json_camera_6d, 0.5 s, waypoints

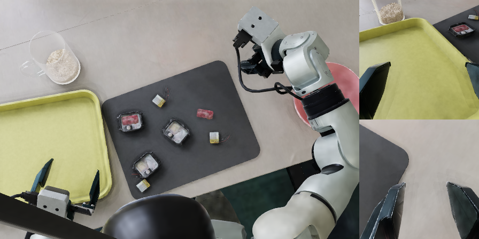R 133 -118 942, -43 -4 90, 65 -71 27, 42. L -194 93 904, 21 -85 48, 97 24 0, 82. Camera 946, 0 -19 -98
{"right": {"position": [0.133, -0.118, 0.942], "rotation": [-0.631, -0.700, -0.334, 0.646, -0.713, 0.273], "gripper": 0.042}, "left": {"position": [-0.194, 0.093, 0.904], "rotation": [0.120, -0.466, -0.877, 0.970, 0.244, 0.003], "gripper": 0.082}}

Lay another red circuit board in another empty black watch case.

{"right": {"position": [0.183, -0.140, 0.952], "rotation": [-0.530, -0.813, -0.241, 0.782, -0.579, 0.230], "gripper": 0.043}, "left": {"position": [-0.194, 0.093, 0.904], "rotation": [0.120, -0.466, -0.877, 0.970, 0.244, 0.003], "gripper": 0.082}}
